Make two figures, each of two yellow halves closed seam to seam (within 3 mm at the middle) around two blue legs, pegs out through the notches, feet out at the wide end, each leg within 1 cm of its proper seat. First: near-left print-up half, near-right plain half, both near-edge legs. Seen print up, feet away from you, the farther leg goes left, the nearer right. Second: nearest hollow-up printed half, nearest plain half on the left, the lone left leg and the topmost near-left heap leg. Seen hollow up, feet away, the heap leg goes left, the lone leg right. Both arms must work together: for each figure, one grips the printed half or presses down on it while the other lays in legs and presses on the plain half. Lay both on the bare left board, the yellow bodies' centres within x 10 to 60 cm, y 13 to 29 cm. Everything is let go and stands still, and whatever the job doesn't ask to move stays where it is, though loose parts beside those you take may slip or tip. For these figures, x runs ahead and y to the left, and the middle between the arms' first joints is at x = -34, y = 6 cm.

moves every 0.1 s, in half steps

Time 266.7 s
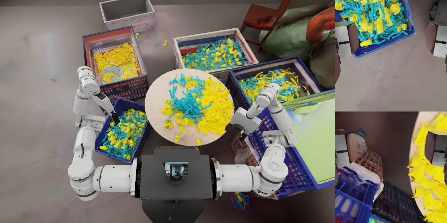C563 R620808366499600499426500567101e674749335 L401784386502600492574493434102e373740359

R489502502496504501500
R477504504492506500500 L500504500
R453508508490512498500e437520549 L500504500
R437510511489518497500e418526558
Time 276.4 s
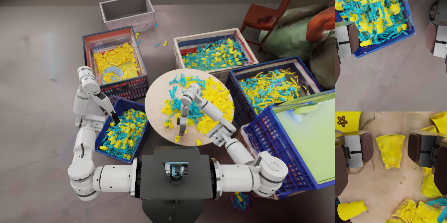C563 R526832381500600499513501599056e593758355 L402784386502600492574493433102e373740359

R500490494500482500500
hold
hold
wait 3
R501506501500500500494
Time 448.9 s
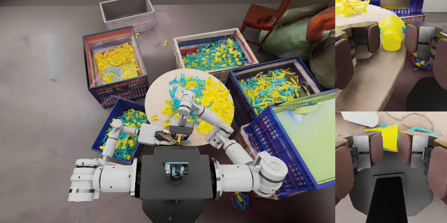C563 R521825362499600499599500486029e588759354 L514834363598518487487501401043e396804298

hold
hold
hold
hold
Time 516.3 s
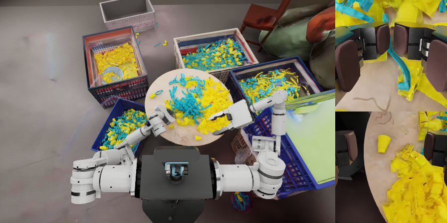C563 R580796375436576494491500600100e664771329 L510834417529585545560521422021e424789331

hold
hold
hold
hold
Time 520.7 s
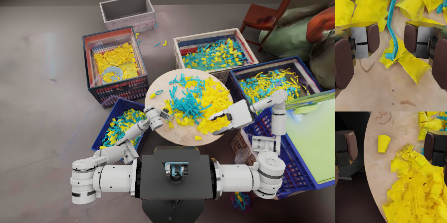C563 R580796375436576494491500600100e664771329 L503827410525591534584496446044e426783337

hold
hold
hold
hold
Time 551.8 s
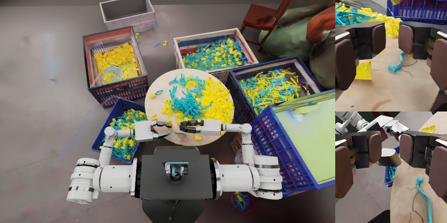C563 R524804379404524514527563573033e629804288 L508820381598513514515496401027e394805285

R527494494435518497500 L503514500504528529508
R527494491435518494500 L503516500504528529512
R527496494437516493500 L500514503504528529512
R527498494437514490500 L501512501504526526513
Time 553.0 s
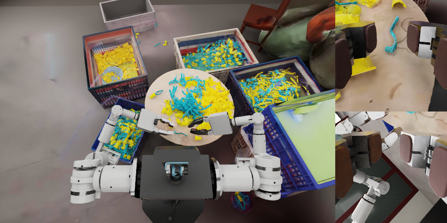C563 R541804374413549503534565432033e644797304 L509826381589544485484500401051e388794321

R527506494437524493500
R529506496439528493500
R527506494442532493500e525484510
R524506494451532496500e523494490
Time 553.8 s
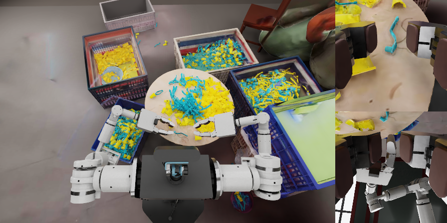C563 R550806372416554504500508400033e650795303 L509826381589544485484500401051e388793321

hold
hold
hold
hold
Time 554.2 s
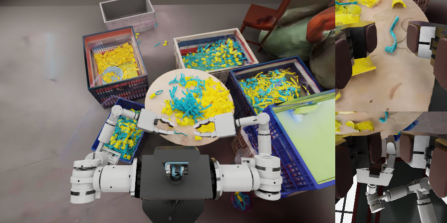C563 R550806371416554504500507400033e650795302 L509826381589544485484500401050e388793321

hold
hold
hold
hold
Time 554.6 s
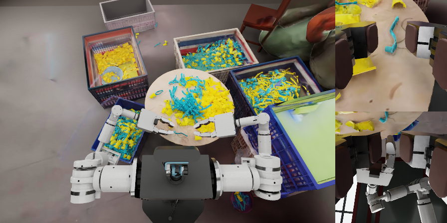C563 R550806371416554504500507400033e650795302 L509826381589544485484500401050e388793321

hold
hold
hold
hold
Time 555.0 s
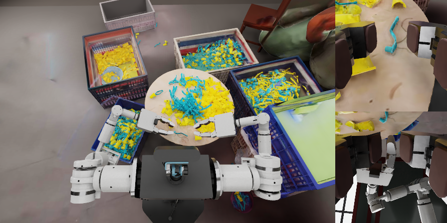C563 R550806371416554504500507400033e650795302 L509826381589544485484500401051e388793321

hold
hold
hold
hold
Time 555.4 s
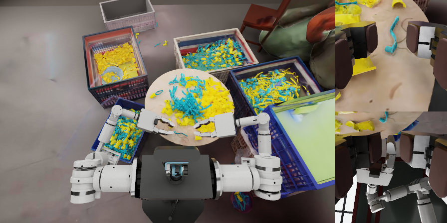C563 R550806371416554504500507400033e650795302 L509826381589544485484500401049e388793321

hold
hold
hold
hold
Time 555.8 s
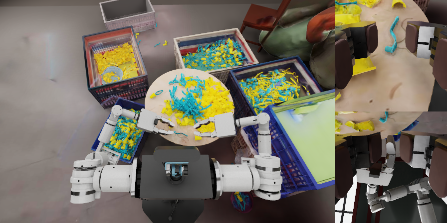C563 R550806371416554504500507400033e650795302 L509826381589544485484500401049e388793321

hold
hold
hold
hold
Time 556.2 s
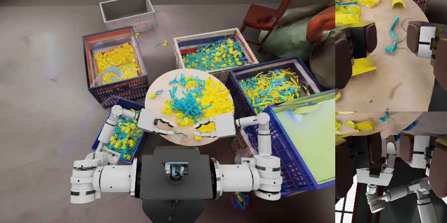C563 R550806372416554504500507400033e650795302 L509826381589544485484500401050e388793321

hold
hold
hold
hold
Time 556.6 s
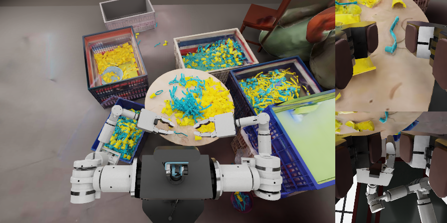C563 R550806372416554504500507400033e650795302 L509826381589544485484500401050e388793321

hold
hold
hold
hold
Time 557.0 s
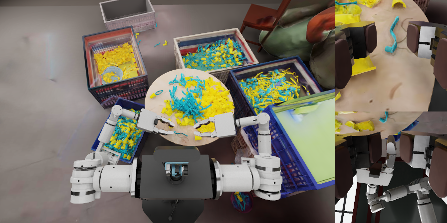C563 R550806372416554504500507400033e650795302 L509826381589544485484500401051e388793321

hold
hold
hold
hold
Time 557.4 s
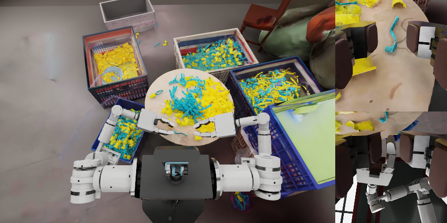C563 R550806372416554504500507400033e650795302 L509826381589544485484500401049e388793321

hold
hold
hold
hold
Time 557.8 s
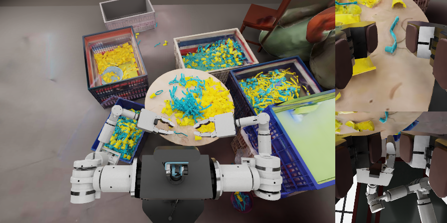C563 R550806372416554504500507400033e650795302 L509826381589544485484500401051e388793321

hold
hold
hold
hold
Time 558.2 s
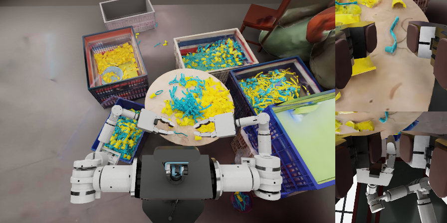C563 R550806372416554504500507400033e650795302 L509826381589544485484500401052e388793321

hold
hold
hold
hold
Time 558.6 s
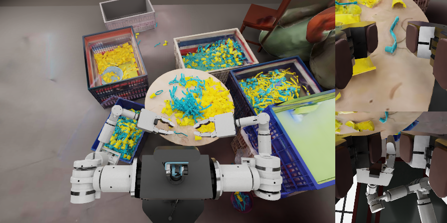C563 R550806372416554504500507400033e650795302 L509826381589544485484500401049e388793321

hold
hold
hold
hold
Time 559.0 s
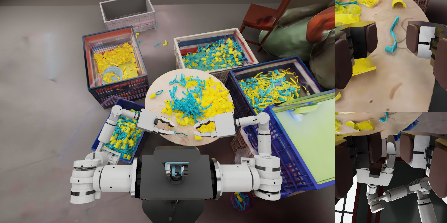C563 R550806372416554504500507400033e650795302 L509826381589544485484500401051e388793321

hold
hold
hold
hold
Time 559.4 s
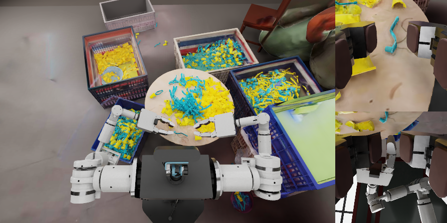C563 R550806372416554504500507400033e650795302 L509826381589544485484500401050e388793321

hold
hold
hold
hold
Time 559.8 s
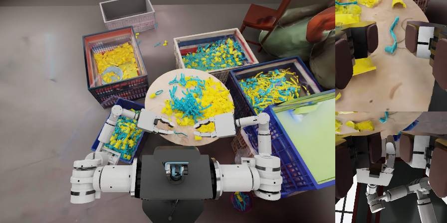C563 R550806372416554504500507400033e650795302 L509826381589544485484500401050e388793321

hold
hold
hold
hold
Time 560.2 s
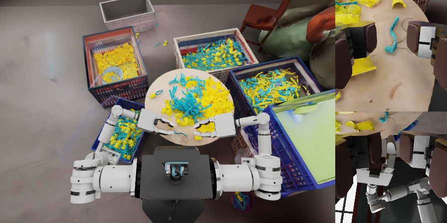C563 R550806372416554504500507400033e650795302 L509826381589544485484500401052e388793321

hold
L510508499500504500491
L521514497501508499495
L526514496501508499509
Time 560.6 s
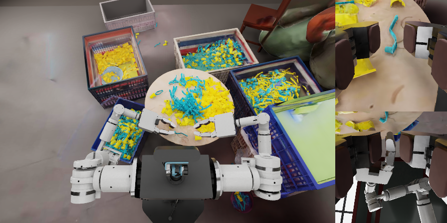C563 R550806372416554504500507400033e650795302 L511828380588544483480500402041e390793323

L526514496500506500500
L523512496500506500505
L521512497
L519512497
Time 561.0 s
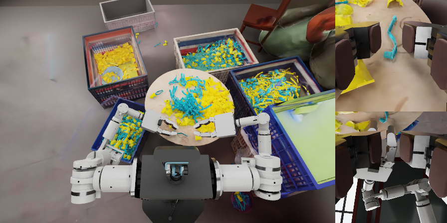C563 R550806372416554504500507400033e650795302 L516830379588543479477500403041e394792326

L516514497
L509508498
L503502497
hold
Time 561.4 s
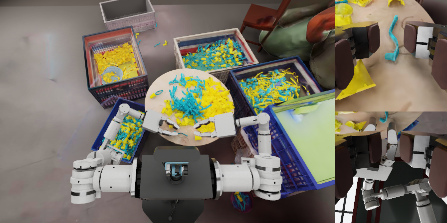C563 R550806372416554504500507400033e650795302 L517831379588543480477501403043e395792326

hold
hold
hold
hold
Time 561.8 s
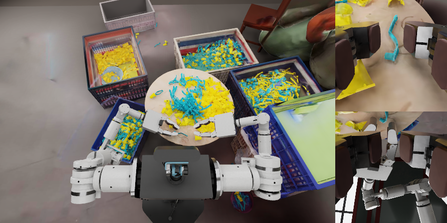C563 R550806372416554504500507400033e650795302 L517831379588543480477501403041e395792326

L501502499
L503502500
L504502499
L504502499
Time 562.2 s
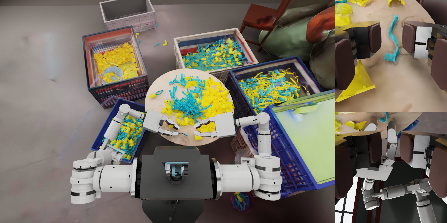C563 R550806372416554504500507400033e650795302 L518832379588543480477501403041e395792326

L500504500
hold
L500504500
L500504500
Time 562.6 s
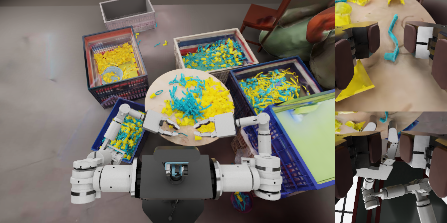C563 R550806372416554504500507400033e650795302 L518832379588543479477501403043e395792326

L500504500
hold
L500502500
L500504500
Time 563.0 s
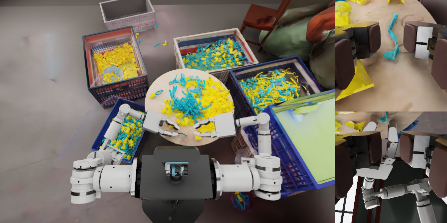C563 R550806372416554504500507400033e650795302 L518833379588543479477501403041e395792326

hold
hold
hold
hold
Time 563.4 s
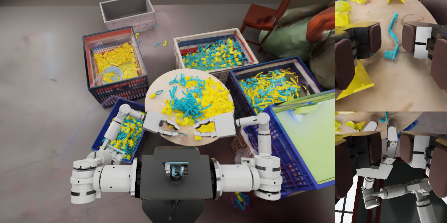C563 R550806372416554504500507400033e650795302 L518833379588543479477501403041e395792326

hold
hold
hold
hold
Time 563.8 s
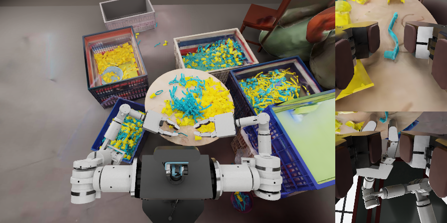C563 R550806372416554504500507400033e650795302 L518833379588543479477501403043e395792326

hold
hold
hold
hold
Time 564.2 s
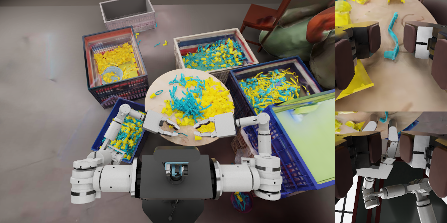C563 R550806372416554504500507400033e650795302 L518833379588543479477501403041e395792326

hold
hold
hold
hold
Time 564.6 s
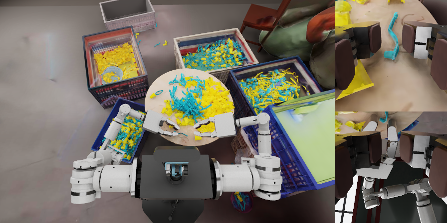C563 R550806372416554504500507400033e650795302 L518833379588543479477501403039e395792326

hold
hold
hold
hold
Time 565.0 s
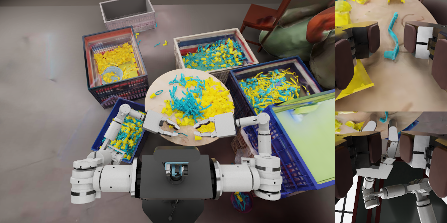C563 R550806372416554504500507400033e650795302 L518833379588543479477501403043e395792326

hold
hold
hold
hold
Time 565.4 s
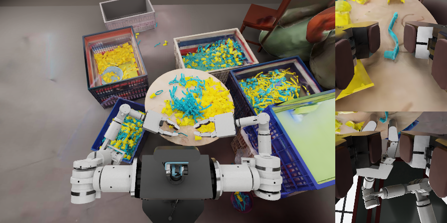C563 R550806372416554504500507400033e650795302 L518833379588543479477501403041e395792326

hold
hold
hold
hold
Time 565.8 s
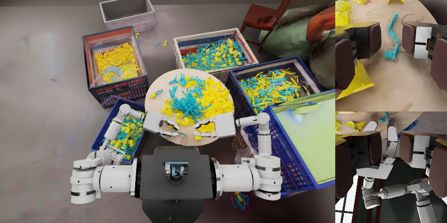C563 R550806372416554504500507400033e650795302 L518833379588543479477501403041e395792326

hold
hold
hold
hold
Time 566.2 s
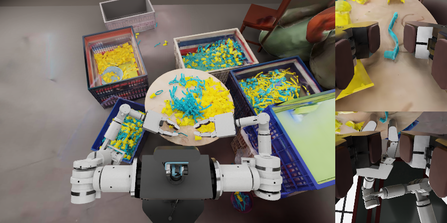C563 R550806372416554504500507400033e650795302 L518833379588543479477501403043e395792326

hold
hold
hold
hold
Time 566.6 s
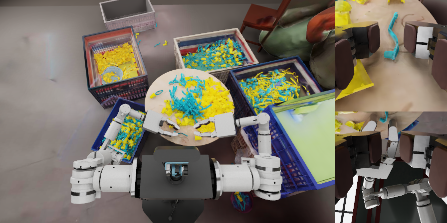C563 R550806372416554504500507400033e650795302 L518833379588543479477501403043e395792326

hold
hold
hold
hold
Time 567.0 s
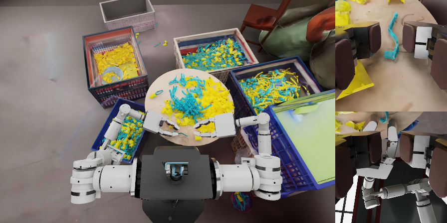C563 R550806372416554504500507400033e650795302 L518833379588543479477501403041e395792326

hold
hold
hold
hold
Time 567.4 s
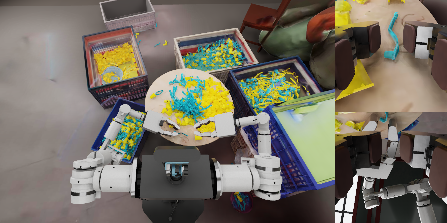C563 R550806372416554504500507400033e650795302 L518833379588543479477501403041e395792326

hold
hold
hold
hold
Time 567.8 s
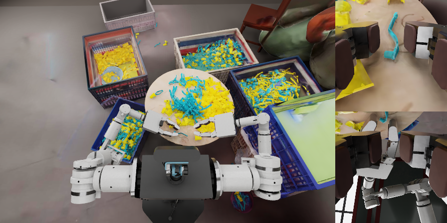C563 R550806372416554504500507400033e650795302 L518833379588543479477501403042e395792326

hold
L500502500
hold
L500502500
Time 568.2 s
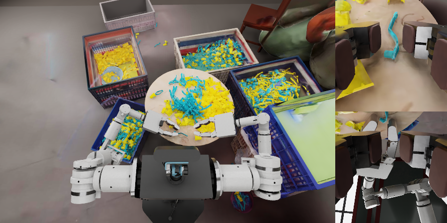C563 R550806372416554504500507400033e650795302 L518833379588543479477501403040e395792326

L500504500
L500504500
hold
L500504500
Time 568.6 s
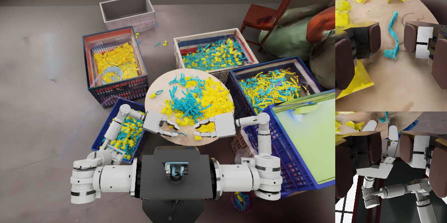C563 R550806372416554504500507400033e650795302 L518834379588543479477501403042e395792326

L500502500500500500493
L500500500500500500494
L500500500499500501505
hold
